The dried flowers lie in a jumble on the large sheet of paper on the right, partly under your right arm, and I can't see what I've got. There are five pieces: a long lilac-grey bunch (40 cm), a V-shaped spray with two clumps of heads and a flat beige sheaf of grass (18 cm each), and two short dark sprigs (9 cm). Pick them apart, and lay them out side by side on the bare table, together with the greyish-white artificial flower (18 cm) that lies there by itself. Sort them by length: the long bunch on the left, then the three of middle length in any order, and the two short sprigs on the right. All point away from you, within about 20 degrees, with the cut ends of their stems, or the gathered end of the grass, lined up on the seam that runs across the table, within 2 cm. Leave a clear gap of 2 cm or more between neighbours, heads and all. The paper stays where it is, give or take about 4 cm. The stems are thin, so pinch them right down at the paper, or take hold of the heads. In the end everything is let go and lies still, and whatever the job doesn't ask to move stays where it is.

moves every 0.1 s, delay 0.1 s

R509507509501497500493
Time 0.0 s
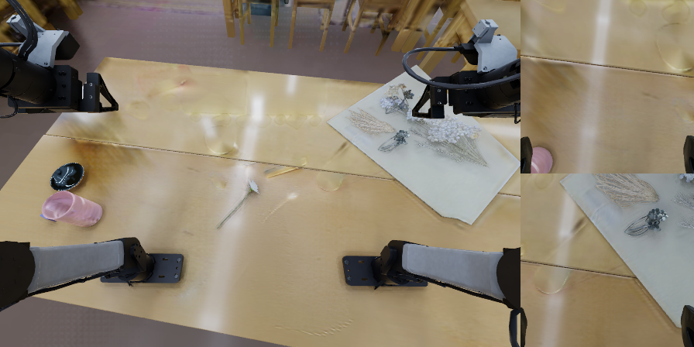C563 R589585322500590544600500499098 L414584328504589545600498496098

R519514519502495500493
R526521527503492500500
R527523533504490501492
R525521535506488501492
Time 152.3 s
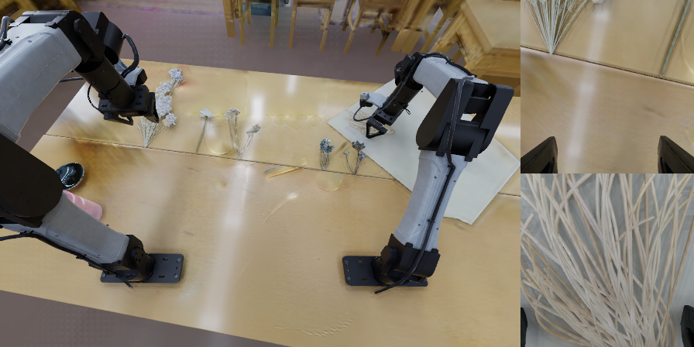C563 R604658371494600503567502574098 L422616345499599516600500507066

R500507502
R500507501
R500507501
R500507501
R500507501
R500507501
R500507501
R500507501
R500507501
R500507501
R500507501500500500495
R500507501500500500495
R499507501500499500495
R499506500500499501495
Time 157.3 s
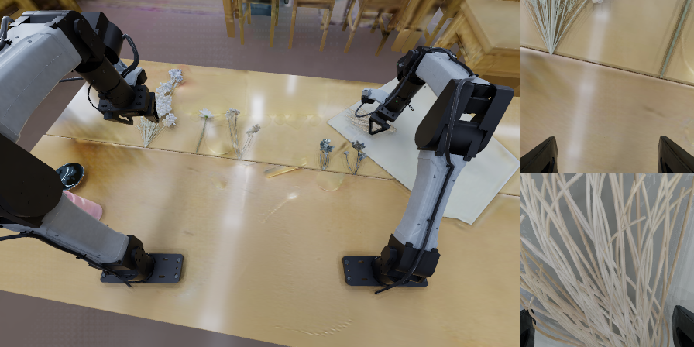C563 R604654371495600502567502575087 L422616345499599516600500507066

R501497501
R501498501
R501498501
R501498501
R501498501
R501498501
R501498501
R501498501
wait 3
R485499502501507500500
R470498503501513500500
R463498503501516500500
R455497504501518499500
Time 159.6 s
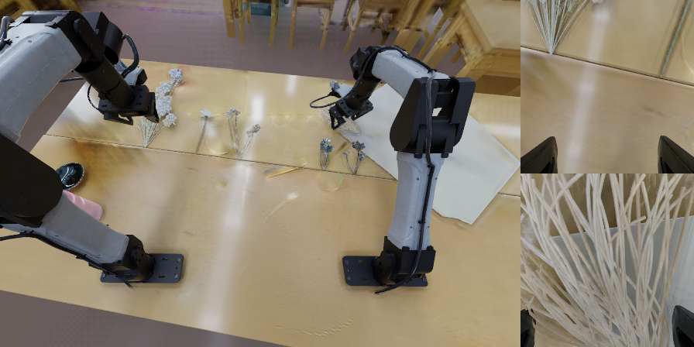C563 R571654374497600504591502542087 L422616345499599516600500507066

R465498504501523498500
R464500504501524498500
R467504502499523498500
R465512497497524497500
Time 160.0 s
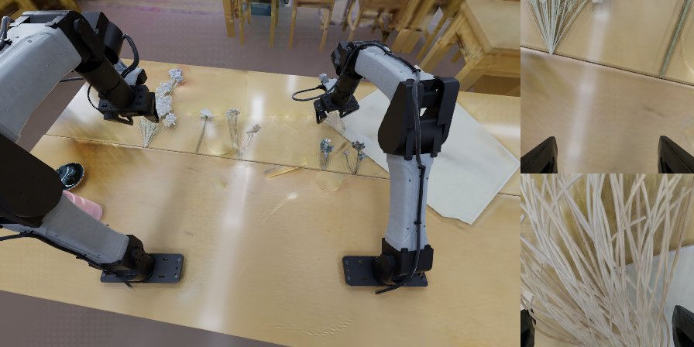C563 R558649377496600509597501524087 L422616345499599516600500507066

R464518495495525497500
R469521493495523496500
R467520493495522496500
R466518492496522496500
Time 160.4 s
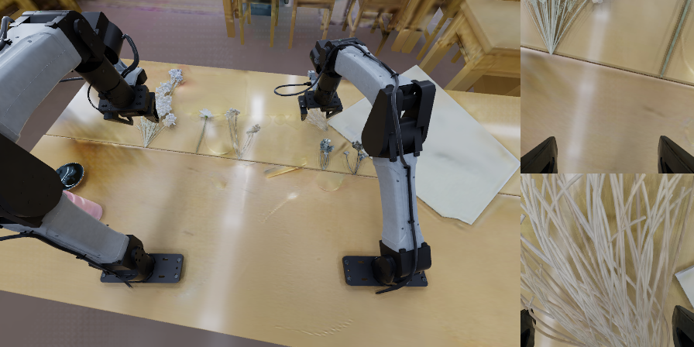C563 R546649376497600508600502508087 L422616345499599516600500507066

R470516493496520496500
R468518489498521497500
R468518486499522497500
R475519487500519497500
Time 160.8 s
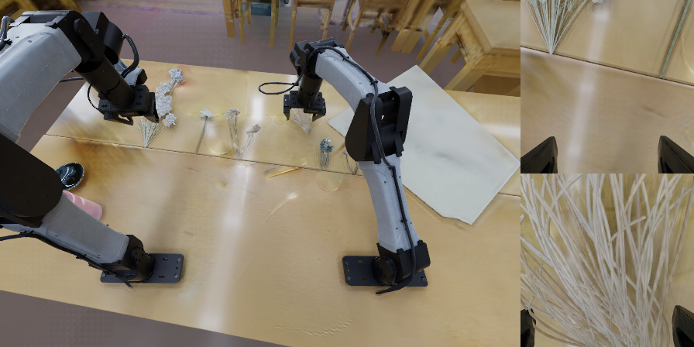C563 R533650374498600508599503489087 L422616345499599516600500507066

R477516481498517496500
R479512477497515495500
R486506482498512495500
R492506475499509495500
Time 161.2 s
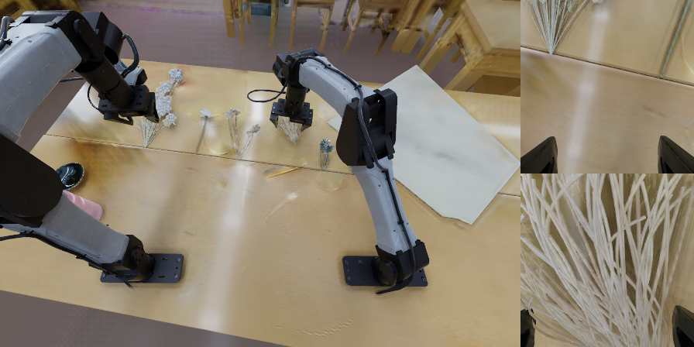C563 R524653369499600505598502478087 L422616345499599516600500507066

R498506470500507495500
R502504471501506496500
R498498483505504498500
R496498491507503499500
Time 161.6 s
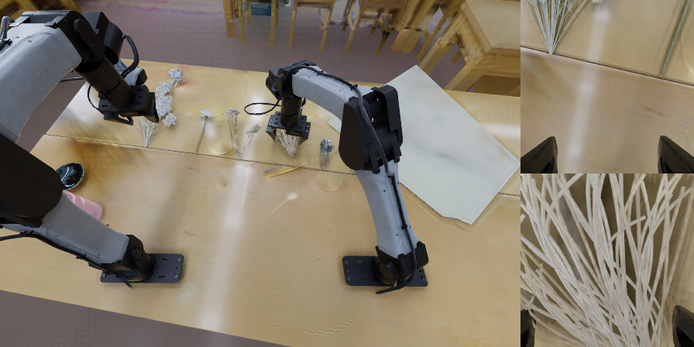C563 R522655357502600499596497473087 L422616345499599516600500507066

R498501493506503499500
R500504493505503498500
R500504495504502497500
R501504496504502497500
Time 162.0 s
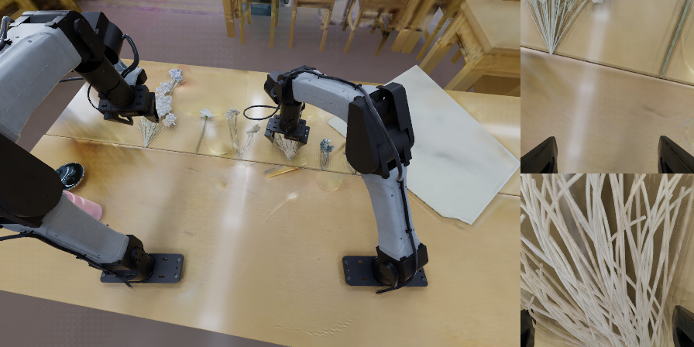C563 R521656353501600501596499472087 L422616345499599516600500507066

R501504497504501497500
R503505495504501497500
R503505496504501497500
R503503499504501497500
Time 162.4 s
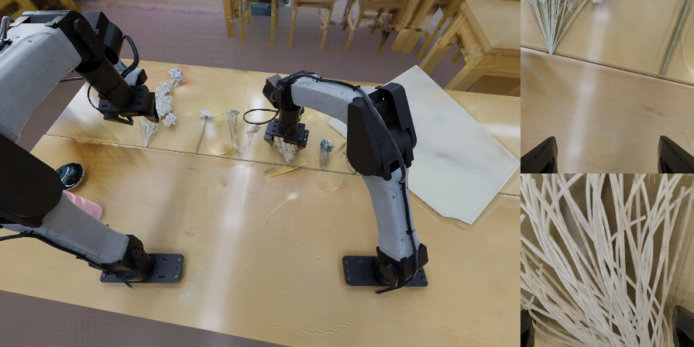C563 R521658352501600502596499472087 L422616345499599516600500507066

R502502500503502497500
R503501500503502497500
R503501500503501497500
R503501499502501497500
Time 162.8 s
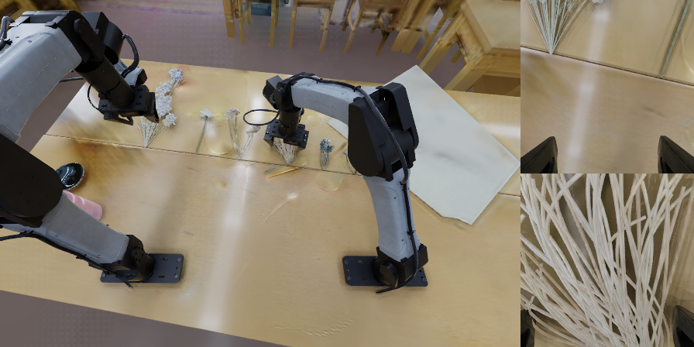C563 R521658352501600502596500471087 L422616345499599516600500507066

R503501499502501497500
R503500499502501497500
R503500500
R502499500
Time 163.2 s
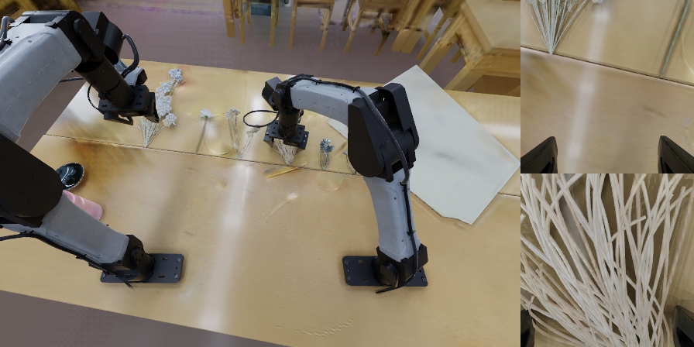C563 R521658351504600504596498471087 L422616345499599516600500507066

hold
hold
hold
hold
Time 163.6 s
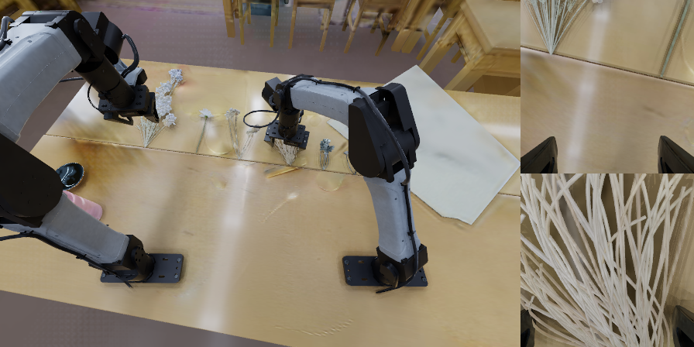C563 R522658352504600505595497470087 L422616345499599516600500507066

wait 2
R500501500500500501514
R500500500500500501512
R500500500500500500508
hold
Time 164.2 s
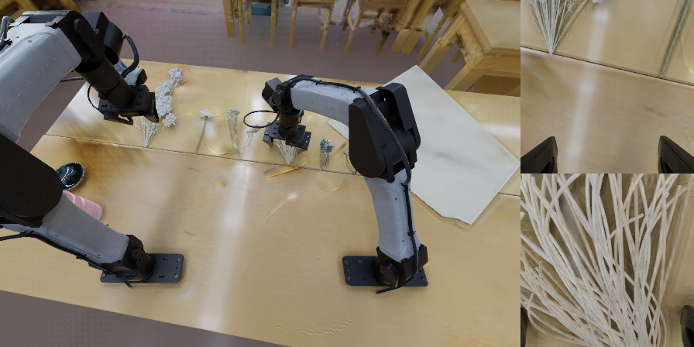C563 R522658351504600505595497470098 L422616345499599516600500507066

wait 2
R499491501
R499482501
R499464501
R499448501
R502437498
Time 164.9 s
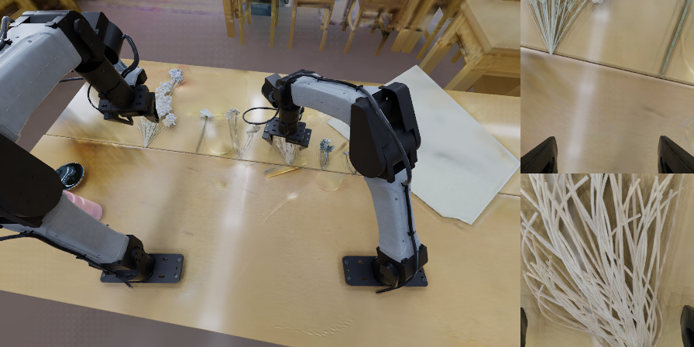C563 R521651353504600505595498470098 L422616345499599516600500507066

R504434494
R516441483502497498500
R526450474505494496500
R538458465510490494500
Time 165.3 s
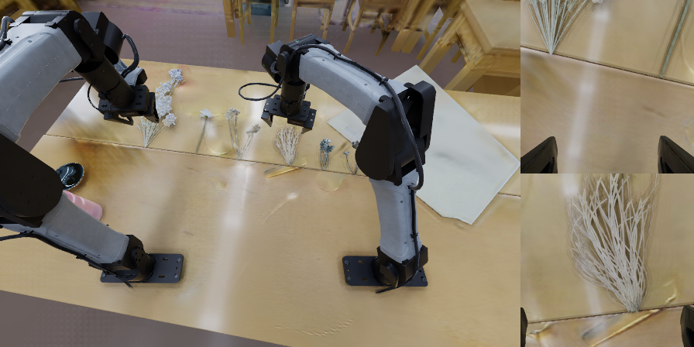C563 R523631351502599511596501471098 L422616345499599516600500507066

R541461467516488494500
R541464472520486495500
R538465479523486495500
R523478494517489496500
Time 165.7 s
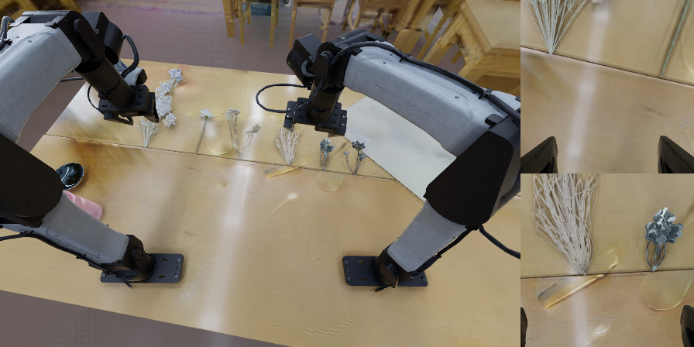C563 R537617336504596526598501483098 L422616345499599516600500507066

R511491505511493497500
R501503513505496497500
R500512511501498497500
R500511508499499497500
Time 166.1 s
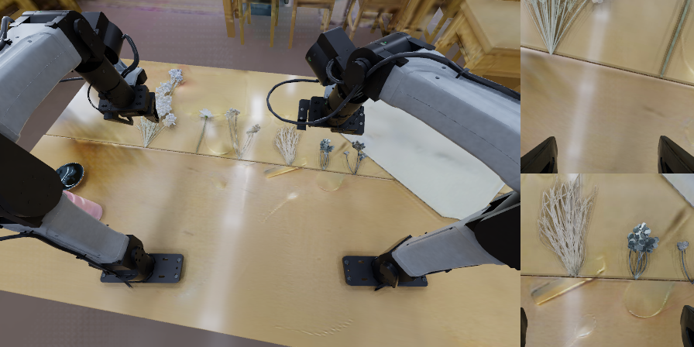C563 R539612335502593536599502488098 L422616345499599516600500507066

R501511508499500497500
R500510506
R500507504
R500502502
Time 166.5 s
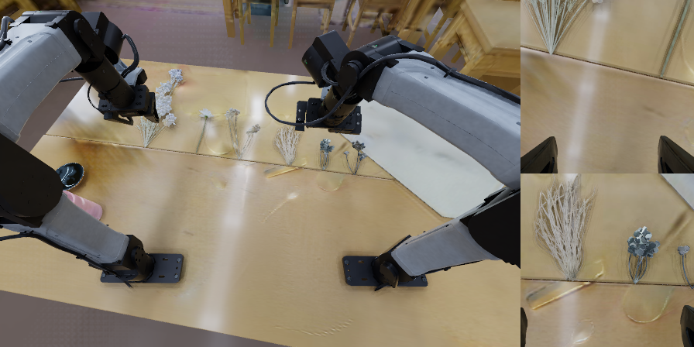C563 R539614337504593536599500489098 L422616345499599516600500507066

R501501500
hold
hold
hold
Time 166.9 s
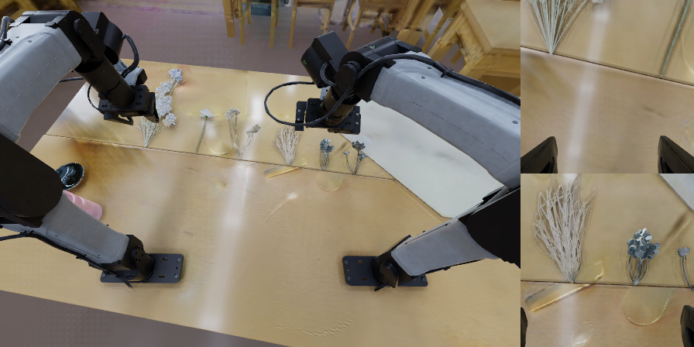C563 R539615337505593536599499489098 L422616345499599516600500507066

hold
hold
hold
hold
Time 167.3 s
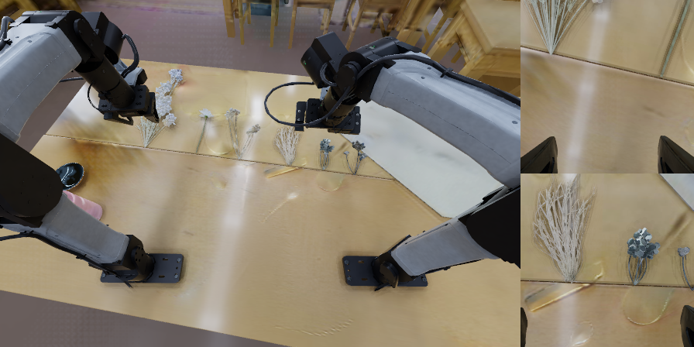C563 R539615337505593536599499489098 L422616345499599516600500507066

hold
hold
hold
hold
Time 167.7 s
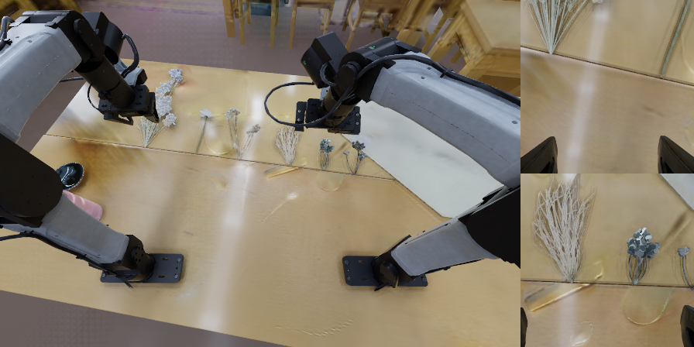C563 R539615337505593536599499489098 L422616345499599516600500507066

done
